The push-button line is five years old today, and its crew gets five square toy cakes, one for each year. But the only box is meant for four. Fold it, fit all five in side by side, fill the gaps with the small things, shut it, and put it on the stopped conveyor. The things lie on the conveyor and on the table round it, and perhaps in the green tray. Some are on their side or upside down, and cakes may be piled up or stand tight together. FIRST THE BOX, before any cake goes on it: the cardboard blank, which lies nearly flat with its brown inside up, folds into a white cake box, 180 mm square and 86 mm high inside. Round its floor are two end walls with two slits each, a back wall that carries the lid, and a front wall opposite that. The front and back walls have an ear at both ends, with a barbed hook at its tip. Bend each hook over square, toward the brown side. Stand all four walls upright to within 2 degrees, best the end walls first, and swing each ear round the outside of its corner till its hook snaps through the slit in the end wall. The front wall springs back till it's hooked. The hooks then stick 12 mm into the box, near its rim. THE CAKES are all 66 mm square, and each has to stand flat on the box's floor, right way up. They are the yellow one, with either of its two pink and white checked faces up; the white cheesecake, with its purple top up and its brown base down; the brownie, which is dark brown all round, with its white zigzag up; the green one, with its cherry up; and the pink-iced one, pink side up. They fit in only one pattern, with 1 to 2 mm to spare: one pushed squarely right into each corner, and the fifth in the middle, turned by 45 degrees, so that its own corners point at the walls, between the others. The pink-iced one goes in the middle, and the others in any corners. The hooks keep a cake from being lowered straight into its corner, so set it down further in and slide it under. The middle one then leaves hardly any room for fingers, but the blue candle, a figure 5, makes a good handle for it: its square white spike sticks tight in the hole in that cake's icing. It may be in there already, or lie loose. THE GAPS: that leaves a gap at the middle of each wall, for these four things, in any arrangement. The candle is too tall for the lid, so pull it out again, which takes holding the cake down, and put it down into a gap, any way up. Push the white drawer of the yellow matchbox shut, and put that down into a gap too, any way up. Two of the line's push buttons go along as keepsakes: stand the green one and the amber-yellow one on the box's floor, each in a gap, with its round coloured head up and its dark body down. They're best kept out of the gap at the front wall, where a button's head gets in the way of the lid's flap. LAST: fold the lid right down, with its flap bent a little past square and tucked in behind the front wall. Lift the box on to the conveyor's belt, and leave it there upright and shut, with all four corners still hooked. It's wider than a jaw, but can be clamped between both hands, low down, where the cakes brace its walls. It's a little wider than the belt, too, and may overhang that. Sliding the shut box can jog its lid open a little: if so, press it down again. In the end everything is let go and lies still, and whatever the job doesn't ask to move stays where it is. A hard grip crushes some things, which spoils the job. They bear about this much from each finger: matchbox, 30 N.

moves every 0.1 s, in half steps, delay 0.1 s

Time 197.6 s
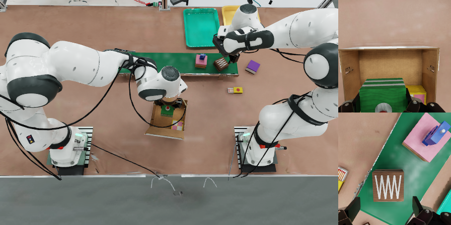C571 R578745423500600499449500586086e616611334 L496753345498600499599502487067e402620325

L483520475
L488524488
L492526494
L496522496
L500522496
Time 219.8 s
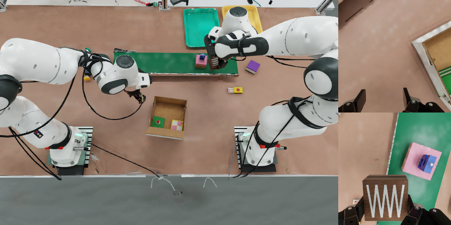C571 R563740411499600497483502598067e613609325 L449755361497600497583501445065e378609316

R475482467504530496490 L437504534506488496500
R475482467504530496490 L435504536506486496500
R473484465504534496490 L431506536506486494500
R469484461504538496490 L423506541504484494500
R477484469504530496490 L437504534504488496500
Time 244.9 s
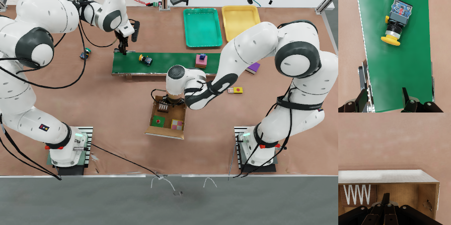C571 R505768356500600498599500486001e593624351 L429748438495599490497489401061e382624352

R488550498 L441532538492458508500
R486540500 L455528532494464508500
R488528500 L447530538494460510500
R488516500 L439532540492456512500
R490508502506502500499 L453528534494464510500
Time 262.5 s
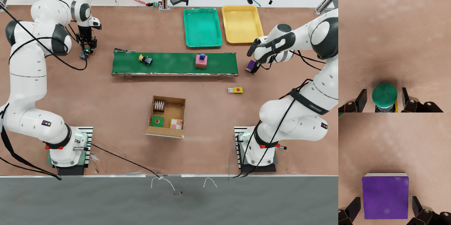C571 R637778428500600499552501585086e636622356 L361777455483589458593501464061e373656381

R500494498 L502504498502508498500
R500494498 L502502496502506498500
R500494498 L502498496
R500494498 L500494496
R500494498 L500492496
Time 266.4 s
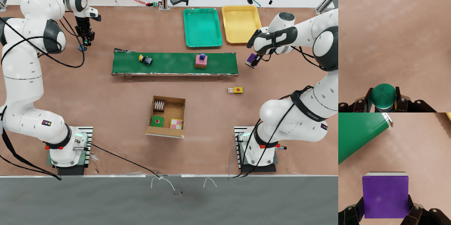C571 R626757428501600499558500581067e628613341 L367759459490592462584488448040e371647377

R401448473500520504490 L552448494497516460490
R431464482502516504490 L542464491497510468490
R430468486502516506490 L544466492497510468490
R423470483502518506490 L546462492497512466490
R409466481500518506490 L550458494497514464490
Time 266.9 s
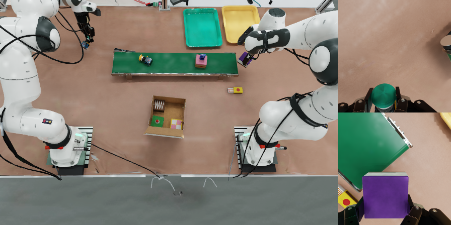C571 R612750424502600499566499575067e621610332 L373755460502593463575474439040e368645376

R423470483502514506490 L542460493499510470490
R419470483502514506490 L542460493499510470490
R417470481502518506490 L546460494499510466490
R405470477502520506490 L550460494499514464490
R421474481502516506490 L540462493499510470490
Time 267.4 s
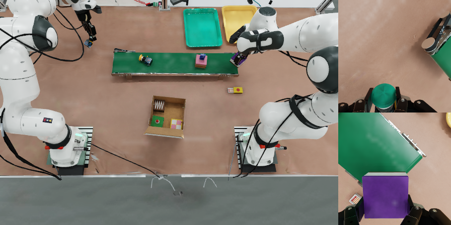C571 R598746420502600499573499568067e617609327 L380752461512592463564464432040e366645376

R419474479502516506490 L540464495501510468490
R415474475502518506490 L544464496501512466490
R405474473500520506490 L550464498501514462490
R421478477500514506490 L540466495501510470490
R419476475500514506490 L542468497501510470490
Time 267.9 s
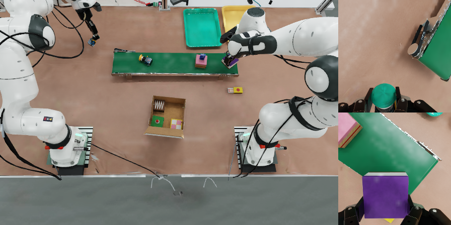C571 R585743415503600499580498560067e614609323 L385750462522590464551457425040e364645376

R413474475502518508490 L546470500503512468490
R403474471502520508490 L552470502503514464490
R417476475500516508490 L542472501503510468490
R415476471500514508490 L540474503503510468490
R411476469500516508490 L544476506503510466490
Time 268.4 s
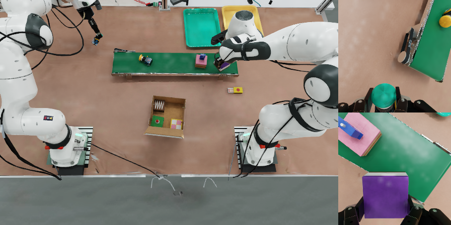C571 R573741409503600500585497552067e612609319 L391748463531588464538454420040e362645376

R401474465500520508490 L550478506505512462490
R415476473500516508490 L542482505503508468490
R413476469500516508490 L542484507505510468490
R411476465498516508490 L546484512507510466490
R401476457498518510490 L552482514509512462490
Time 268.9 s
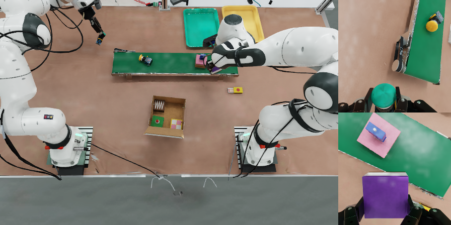C571 R561740403504600501590496543067e610609317 L397747463541584464524452415040e360646377

R415478465498514510490 L544482514507508468490
R415478461498514510490 L543484516509508468490
R413480457498518508490 L545484518509508466490
R406480449498520508490 L551484518511510464490
R417480459498514508490 L541486517509506468490
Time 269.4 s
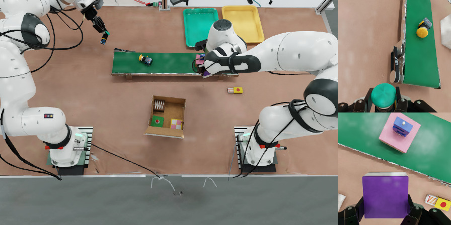C571 R549739394504600501594496533067e609609315 L403747464550579464509455411040e358647378

R416482453498514510490 L543486518509506468490
R414484449498516510490 L545486518511508466490
R406484441498520510490 L551486520513510462490
R420484453498514510490 L543486518511506468490
R418486449496514510490 L543486520511506468490
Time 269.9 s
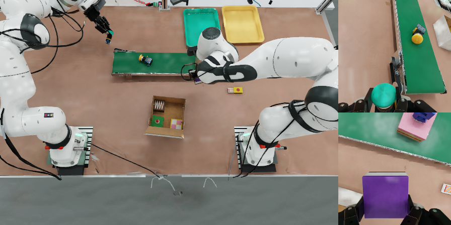C571 R538739384504600502597496524067e607609313 L409748466558573465495460408040e357650379

R414490445496516510490 L545486520511506466490
R406492437496518510490 L549486520513508462490
R416492447494514512490 L541486517511504468490
R414496445494514512490 L541490519511504466490
R410500443494514512490 L543492520513504464490
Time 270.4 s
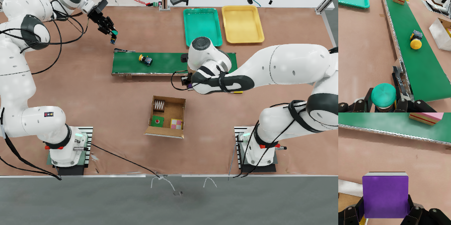C571 R529740373504600503599495513067e606609312 L415750467567566466483470406040e355655381

R402506435494516512490 L549494522515506463490
R414504449494512512490 L541492519511504468490
R412508445492512512490 L543498520511502468490
R410510443492512512490 L545500522513504466490
R402516433492514512490 L549506524517504463490
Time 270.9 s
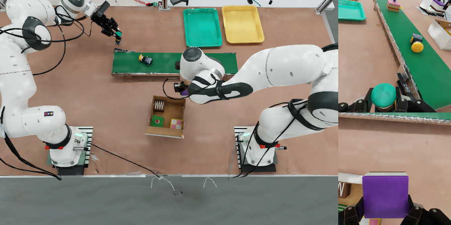C571 R521742364505600504600495504067e605610316 L421753468573560467474479406040e354660383

R412512441490510512490 L539500521513502466490
R412516435488512512490 L541504523513502466490
R412518435488512512490 L541506523515502465490
R407524427490514512490 L547510526517502463490
R420520439490510510490 L539504523513500466490
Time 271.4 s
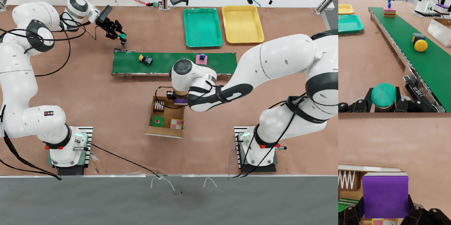C571 R511746353504600505600497496067e603612328 L427759469579552468466493406040e353667386

R424534443488510510490 L529504523507498474490
R430542452490510508490 L519500523503496482490
R439538462490508508490e458534563 L513492520500494486490
R449544470488506508490 L511492516500494486490
R457544482490502508490 L514492514500496488490
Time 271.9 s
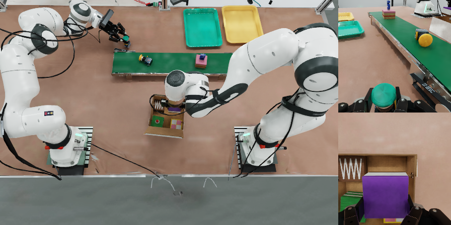C571 R505753345502600503600498491067e598616337 L429765470582548468465497406040e353674387

R462542491492502506490 L514494512500496488490
R466532491492500506490 L514490512500496488490
R464528489492500506490 L514490512500496490490
R464526491494500506490 L512490510500496490490
R466524491494500506490 L512490510500496490490
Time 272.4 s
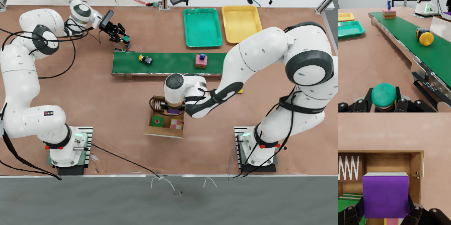C571 R505759346502600503600498491067e595618342 L429766470582548469465498406040e353676387

R466526489494502506490 L512490510500496490490
R466526489494502506490 L512490510500496490490
R468526489494500506490 L512490510500496490490
R468524489494500506490 L508490508500498492490
R468518491494500506490 L504490504
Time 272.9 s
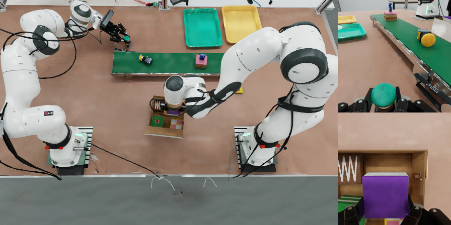C571 R505763345502600503600499491067e593620344 L431766471584545470467499406040e353677388

R468512491494500504490 L500490502
R468508491494500504490 L498490500
R468506491494500504490 L498490498
R470506491494500504490 L500492496
R476508491494500504490 L500494494
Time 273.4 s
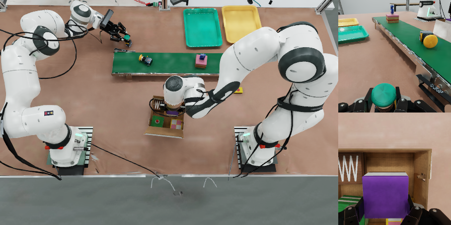C571 R503763345501600502600499491067e592621346 L431765472585544471467500405040e353678388

R482508493 L500496494
R490506496 L498496494
R496502500 L498498496
hold
R502496502
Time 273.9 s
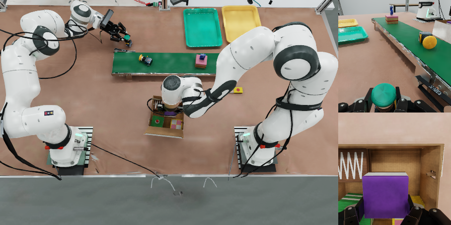C571 R500765344500600499599500490067e591623348 L431765472585543470467500406040e352678388

R504494502
R504496502
R504496502
R504496502
R504496502
R504496502
R504496502
R508498504 L498502498
R510500506 L498504498
R510500506 L498504498
R510502504 L498504498
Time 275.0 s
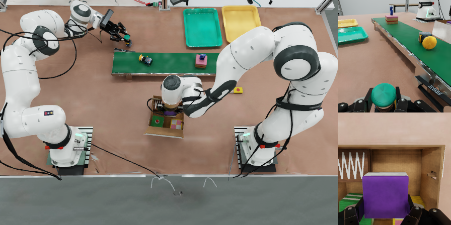C571 R500764344499600500600500491067e591623348 L431764472585543470467500406040e352678388

R510510504 L498504498
R512518504 L498504498
R510526504 L500504498
R508532500 L500504498
R506536496
R502538492
R500540490
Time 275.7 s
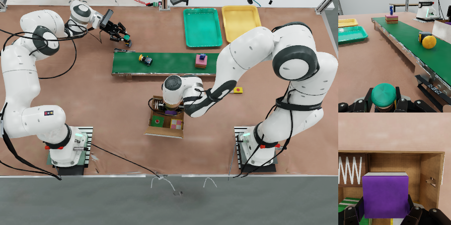C571 R501767346499600501600501492067e590624348 L430765472585543470467500406040e352678388

R500542488
R498542488498506500490
R498540488498506500490
R496536490498506500490
R496534490498506500490
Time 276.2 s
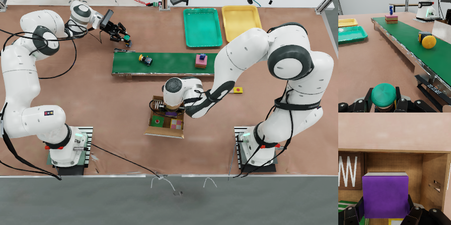C571 R502771346499600501600501493067e588626349 L430765472585543470467500406040e352678388

R494534492498506500490
R494532492498506500490
R494528492498506498490
R492524492498506498490
R492520494498506500490
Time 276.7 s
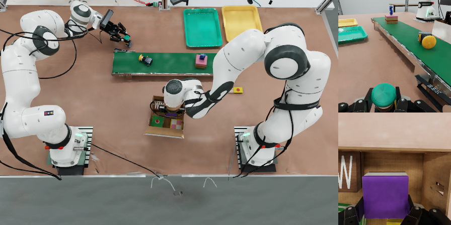C571 R502774346499600501600501493067e587627350 L430765472585543470467500406040e352678388

R492518494498506500490
R492516496498506500490
R492516494498506500490
R492516494
R494512496
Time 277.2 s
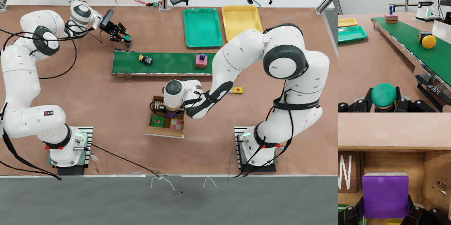C571 R502775345499600501600501491067e586628351 L431765472585543470466499406040e353678388

R496508498
hold
hold
hold
hold
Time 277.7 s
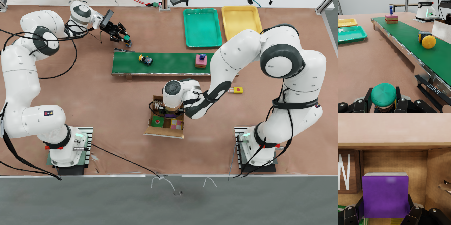C571 R501777345499600500600501490067e585629352 L430765472585544470466500406040e353678388

R502496500
R502496500
R502496500
R502496500
R502496500
R502496500
R502496500500500500514 L500500500500498502522
R502498500500500500508 L500500500500498502522
R502498500500500500508 L500500498500500500522
R504498500 L500500496500500500512
R504498500
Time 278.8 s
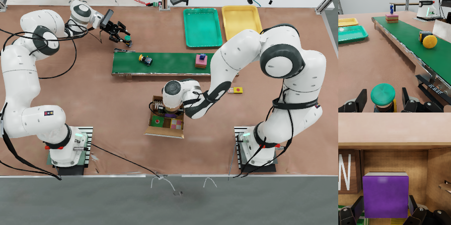C571 R501776345499600500600501490074e585629352 L431765472585544470467500406061e353677388

R504498500
R504498500
R504498498
R504500498
R506500498
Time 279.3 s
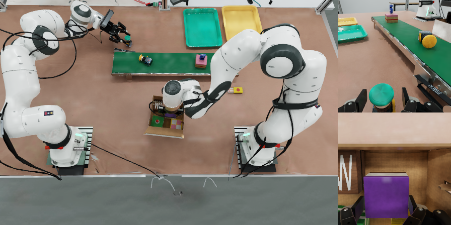C571 R501776345499600500600501490074e585629352 L431765471584544470467500406061e352676387

R506500498
R504482498 L484472507
R504464498 L470448511
R504448500 L455424516
R508438502 L447410514
R510454504 L462432505
R512472504 L478460499492500500500
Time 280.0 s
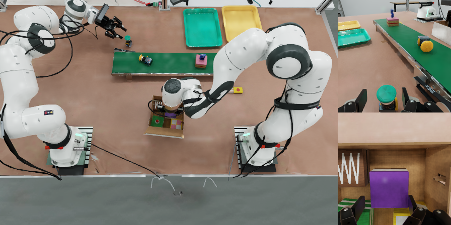C571 R500768345498600501599502489074e588626350 L424754475585545472467503406061e350672387

R512490502 L494486494492500500500
R510498498 L502498490492500500500
R498500496496512498494 L504500490492500500500
R490498494496528498494 L502498494492500500500
R482496491496540498489 L502496498494500500500
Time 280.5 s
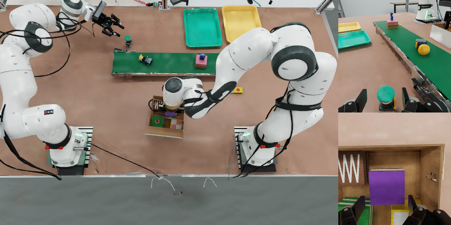C571 R501767344499600501599501485069e589624348 L423753474585545471467501406061e349670386

R474496491498548498494 L500496500
R468496491500552498489 L500496502
R464496491500552498494 L500498504
R464496491500554498489 L500498504
R464496493500554498494 L500498506
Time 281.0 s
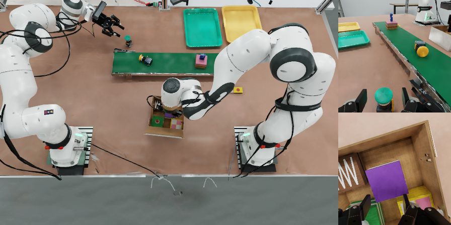C571 R498767342499600500590501456057e588624346 L423752474585544470467499406061e349670386

R464498495502554498488 L500500504
R466498495502552498494
R466498493500552498488 L502504502
R466498493500554498494 L502504502
R472500497500538498495 L502504502
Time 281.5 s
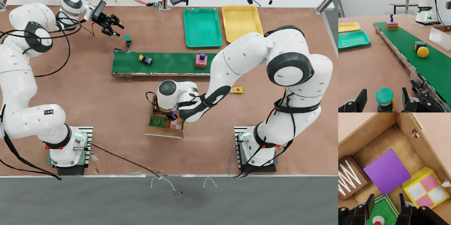C571 R494766340499600500571501430039e585624344 L423751474585544470467499406061e349670386

R480502499500524498500 L502504502
R486504502500512498500 L502504500
R490504504500508498500 L502504500
R490504504500506498500
R490504504498506498500
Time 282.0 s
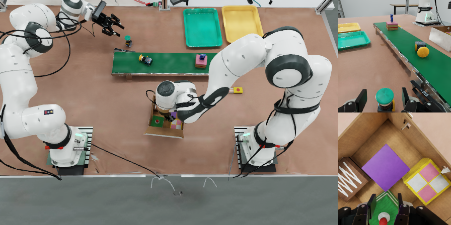C571 R493766339499600501565501424039e584624342 L423752474585544470467499406061e349671386

R490514502
R492522500e478512495
R494528496e476514495
R492526494
R490526494
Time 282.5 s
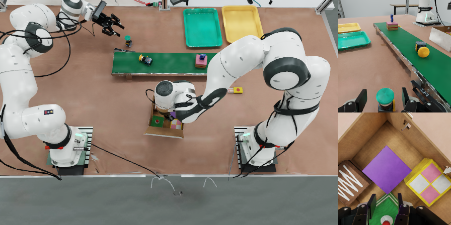C571 R493767340501600502563501422039e582625341 L423752474585544470467500406061e349671386

R488526496
R490530498
R490534498
R490528496
R488524496e482514503
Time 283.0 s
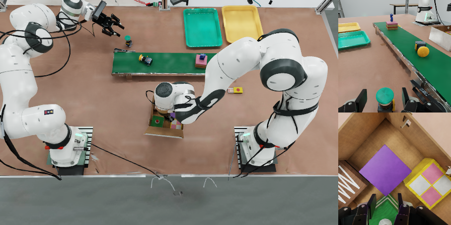C571 R493770340501600501562500422039e580626341 L423752474585544470467499406061e349671386

R488518498e486510500
R488514498
R490510496
R492510496
R494510498
